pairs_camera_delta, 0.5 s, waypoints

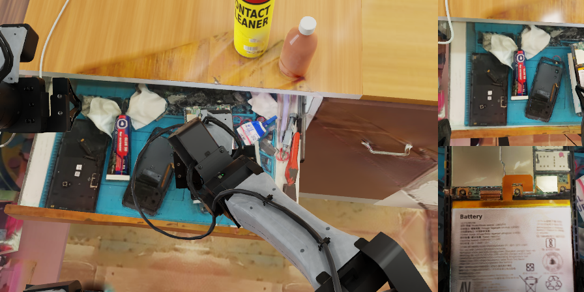R -11 27 803, -8 -15 99, 99 -7 7, 95. L -250 -57 601, 15 -8 99, 99 1 -15, 98. Camera 823, 0 -32 -95

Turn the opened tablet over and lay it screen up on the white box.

R: position x=+0 y=-29 z=-75 rotation rx=-5.0 ry=-19.4 rz=+12.0 grip=-41 | L: position x=+47 y=+3 z=+38 rotation rx=-2.2 ry=+18.6 rz=-14.3
